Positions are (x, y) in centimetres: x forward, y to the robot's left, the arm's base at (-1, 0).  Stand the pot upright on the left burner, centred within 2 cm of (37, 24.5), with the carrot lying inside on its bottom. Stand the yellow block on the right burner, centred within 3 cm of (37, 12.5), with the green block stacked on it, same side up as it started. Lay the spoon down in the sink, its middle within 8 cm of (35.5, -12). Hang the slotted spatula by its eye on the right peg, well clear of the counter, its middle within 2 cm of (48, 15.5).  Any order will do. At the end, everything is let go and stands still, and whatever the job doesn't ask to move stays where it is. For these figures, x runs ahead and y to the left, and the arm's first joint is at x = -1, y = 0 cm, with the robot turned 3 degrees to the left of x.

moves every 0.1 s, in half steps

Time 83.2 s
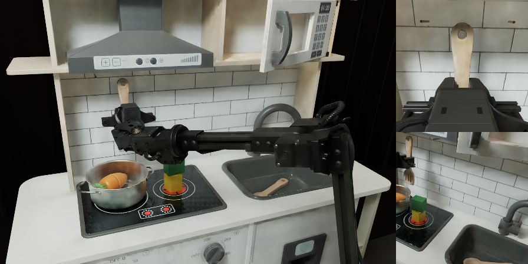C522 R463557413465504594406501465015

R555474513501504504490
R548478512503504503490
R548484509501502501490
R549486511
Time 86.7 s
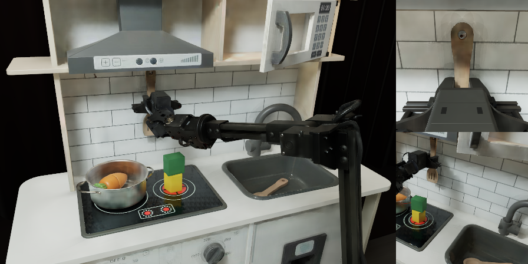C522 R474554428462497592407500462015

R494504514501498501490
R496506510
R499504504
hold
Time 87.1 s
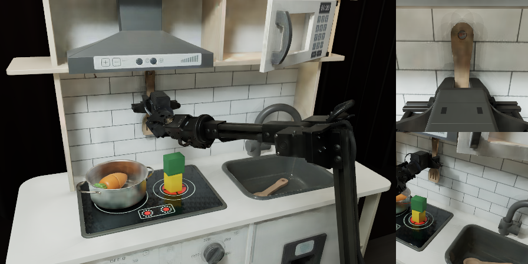C522 R474554430462496592408499461015

hold
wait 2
R499500499500498500520
R500500500500500500520
R500502500500500500514
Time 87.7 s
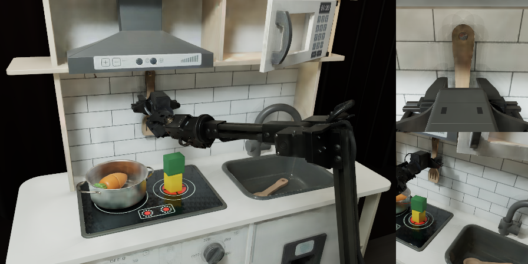C522 R474554430461496592408499461033

hold
hold
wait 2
R507496476
R515490455
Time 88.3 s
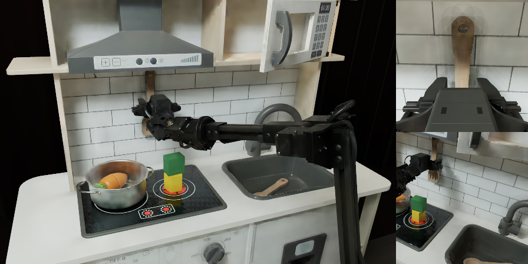C522 R475557428461499592408501461034

R513484453503500503500
R510472456506500506500
R509482461
R509488466
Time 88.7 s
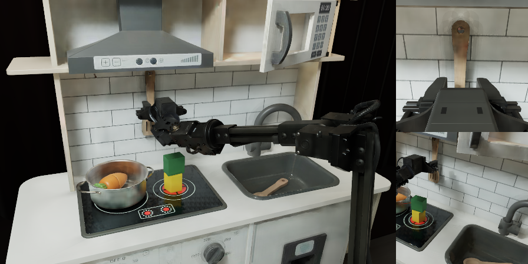C522 R478555422462497592407500462034

R509486469
R509488475
R505488476
R505488479
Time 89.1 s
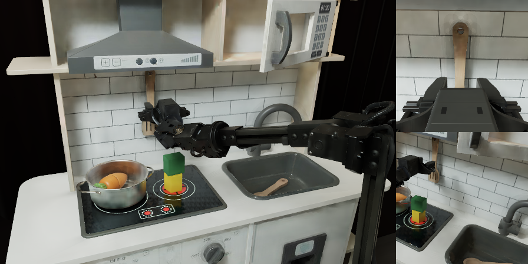C522 R479555418462497592408500462034

R505488479
R506490477
R506490483
R502490490
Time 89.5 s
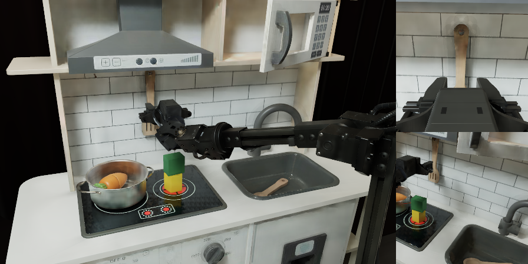C522 R480554416462496592408501462034

R502492493
R502492493
R500492494
R500494494
R501492496
R500496497
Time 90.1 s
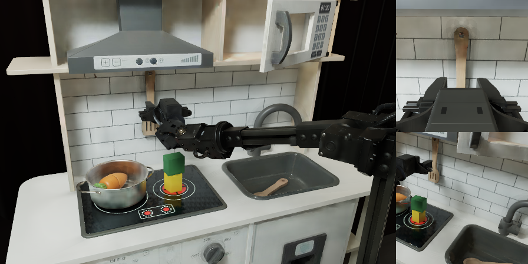C522 R480553415462496592408500462034

hold
hold
hold
hold
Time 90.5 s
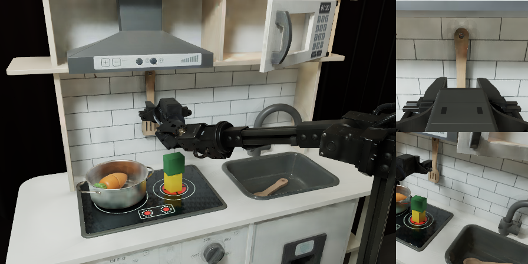C522 R480553415462496592408500461034

hold
hold
hold
hold
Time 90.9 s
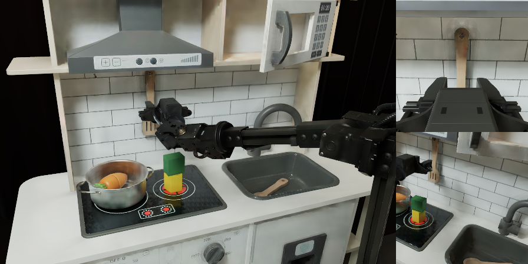C522 R480553415462496592408500461034

hold
hold
hold
hold
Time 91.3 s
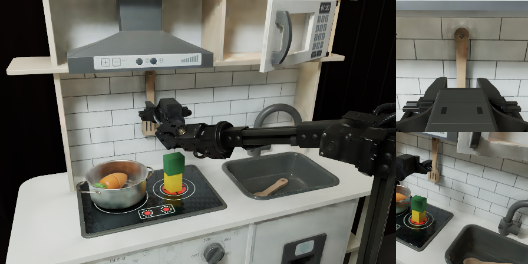C522 R480553415462496592408500461034

done
